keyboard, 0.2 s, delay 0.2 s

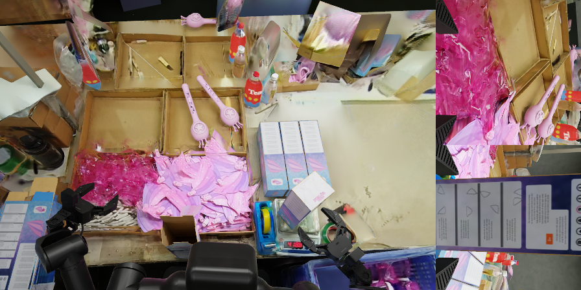R 328 1094 247, -58 12 80, 81 -3 59, 108. L -425 1154 361, 37 57 74, 91 -3 -42, 108. Camera 1282, 0 90 43, 100 -1 0

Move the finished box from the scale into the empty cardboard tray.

R> a9 f2 w12
